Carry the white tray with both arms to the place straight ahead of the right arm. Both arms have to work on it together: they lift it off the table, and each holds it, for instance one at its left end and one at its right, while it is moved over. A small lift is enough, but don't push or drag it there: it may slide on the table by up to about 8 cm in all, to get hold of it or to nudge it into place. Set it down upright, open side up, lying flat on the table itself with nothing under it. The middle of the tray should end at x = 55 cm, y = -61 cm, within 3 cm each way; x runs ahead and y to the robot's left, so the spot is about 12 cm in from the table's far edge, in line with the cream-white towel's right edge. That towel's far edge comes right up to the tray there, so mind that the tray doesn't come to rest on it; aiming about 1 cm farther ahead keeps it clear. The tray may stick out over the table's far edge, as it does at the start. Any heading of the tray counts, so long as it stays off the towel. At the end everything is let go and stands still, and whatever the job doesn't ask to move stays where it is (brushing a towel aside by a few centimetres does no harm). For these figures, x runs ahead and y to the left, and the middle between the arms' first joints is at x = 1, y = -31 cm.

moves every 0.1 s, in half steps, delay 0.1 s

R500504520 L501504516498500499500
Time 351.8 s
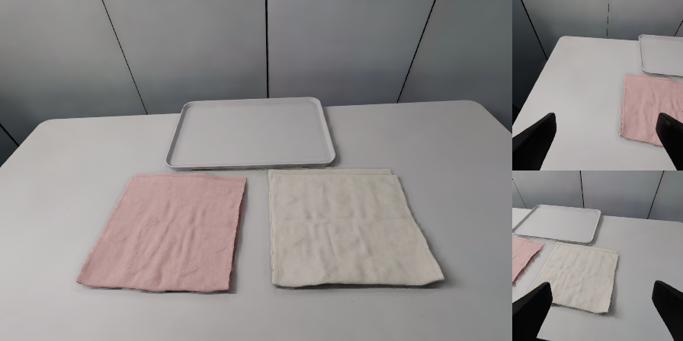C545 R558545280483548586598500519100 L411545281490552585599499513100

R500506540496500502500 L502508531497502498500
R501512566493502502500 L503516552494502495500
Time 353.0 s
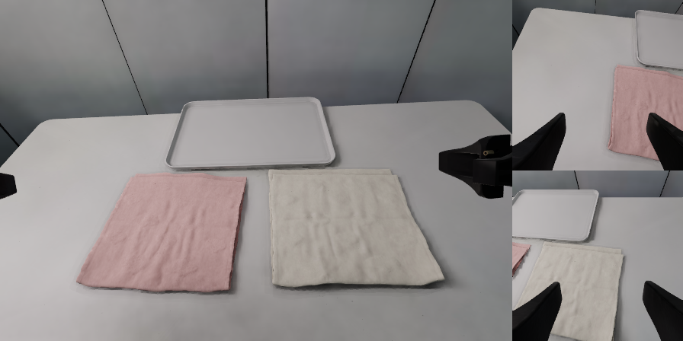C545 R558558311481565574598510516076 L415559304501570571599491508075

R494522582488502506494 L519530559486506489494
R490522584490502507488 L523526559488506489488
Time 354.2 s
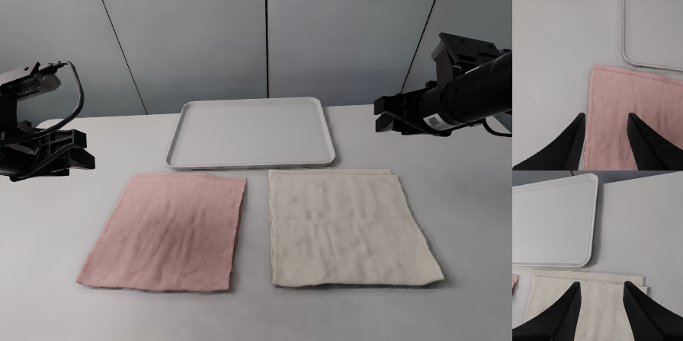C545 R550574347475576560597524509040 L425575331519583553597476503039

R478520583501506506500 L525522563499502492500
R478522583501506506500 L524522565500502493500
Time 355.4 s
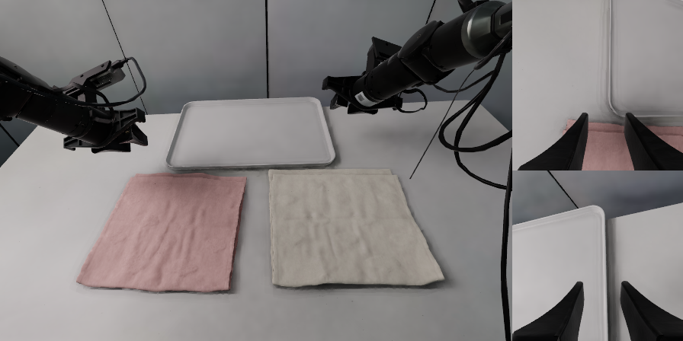C545 R540587384473575561594534500037 L434588359529582550594466502036

R481532553498500503500 L515526544498502496500
R487522535 L513518530
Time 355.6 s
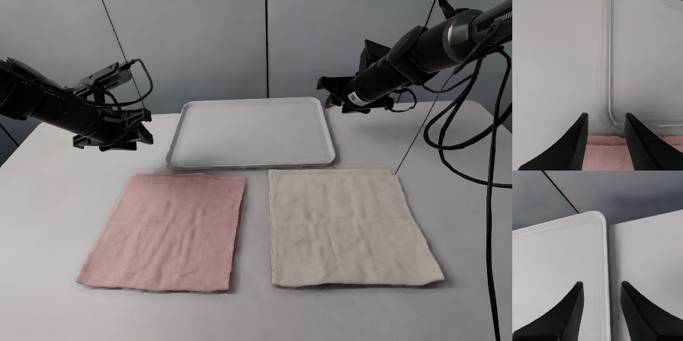C545 R539590389473575561594535499037 L434590363530582550594465501036

R490518527 L512516524
R491516526 L511516518
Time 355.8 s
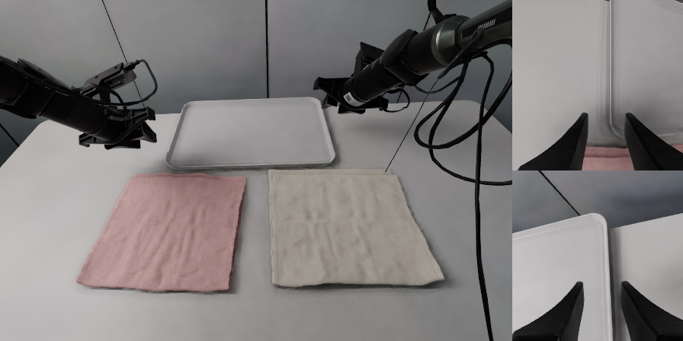C545 R538593392472575560593536499037 L435592366530581550594465501036

R491516526 L511516518
R491514523497498500500 L511514516498500496500
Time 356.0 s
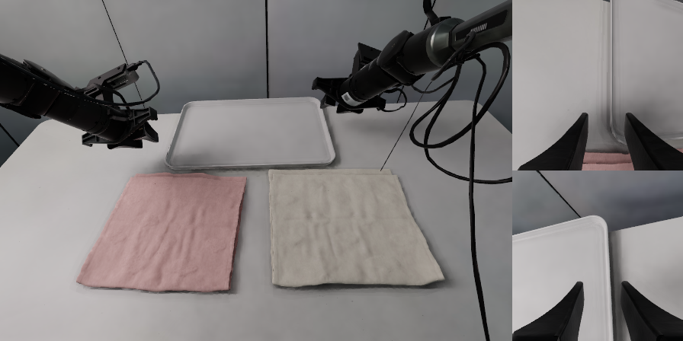C545 R537594393472575560593536499037 L435593367530581550594465501036

R491512518 L510512513
R491510516 L510510510
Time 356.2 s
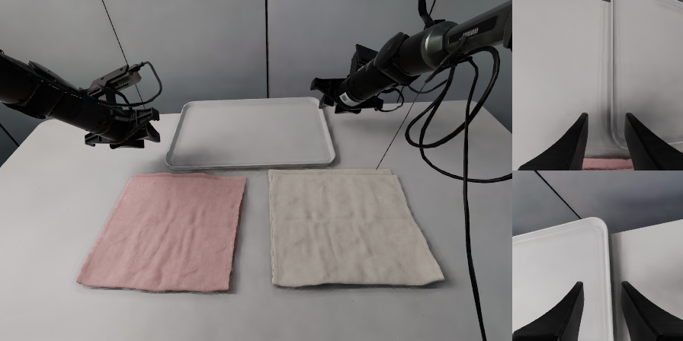C545 R537595395472575560593536498037 L435594368530582550594465501036

R494512515 L510510510
R494512515 L512510511498502496500
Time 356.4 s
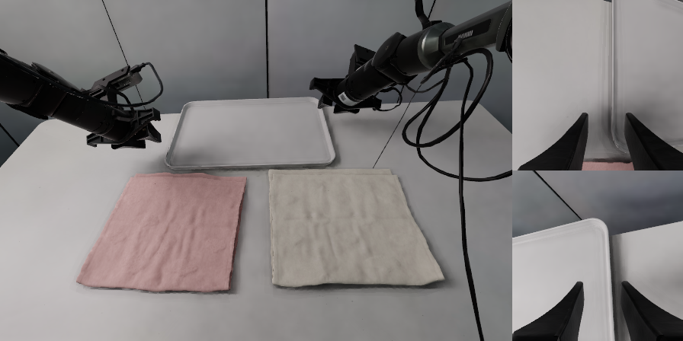C545 R537596396472575559593536498037 L435595369530582549594465502036

R493510512 L510510510
R496506509 L511506506
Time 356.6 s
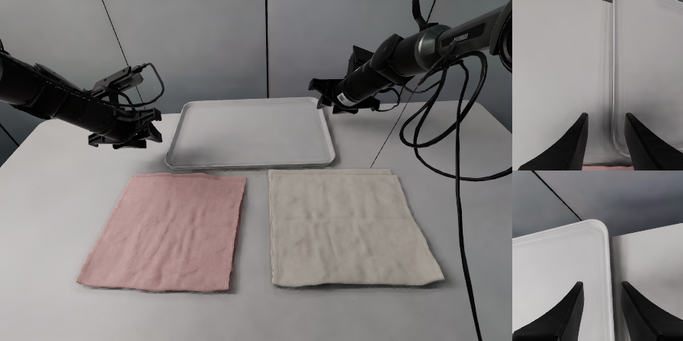C545 R536596397472575559593536498037 L435596370530582549593464502036

R495502506 L509504502
R496502505 L509502502
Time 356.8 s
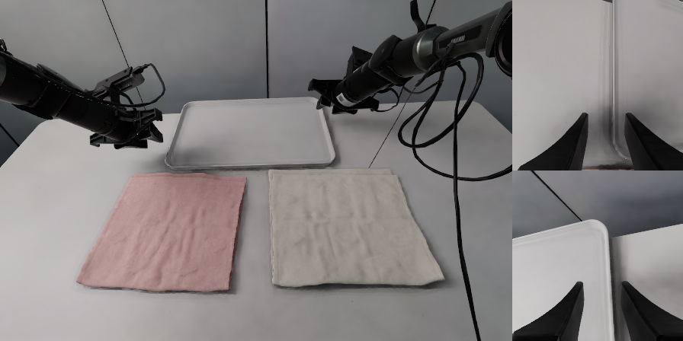C545 R536597397472575559593536498037 L436596370530582549593464501036

R496502502 L507502500
R496502502 L507502500
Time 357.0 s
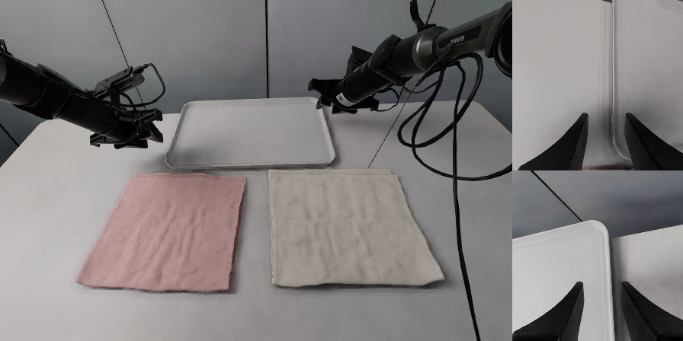C545 R536597398472575559593536498037 L436596371531581549593464501036

R496502502 L508502499
R496500502 L508502499
R496500502 L507502500
R496502502 L507502500
R496502502 L508502499
R496500502 L507502500
R496502502 L507502500
R496502502 L507502500
R496502502 L507502500
R496500502 L507502500
R496502502 L508502499
L506502499
L506500499
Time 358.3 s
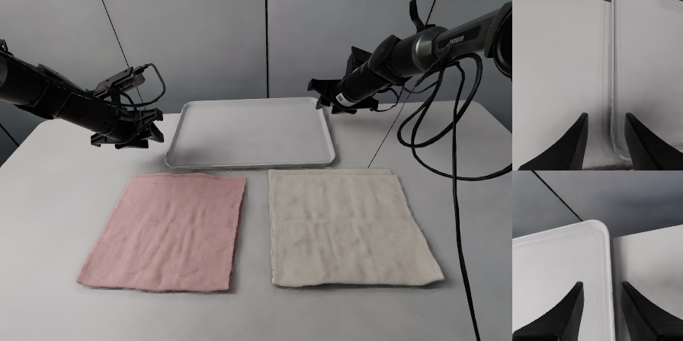C545 R536597398472576559593536498037 L436596370531581549593464501036

L506500499
L504500501
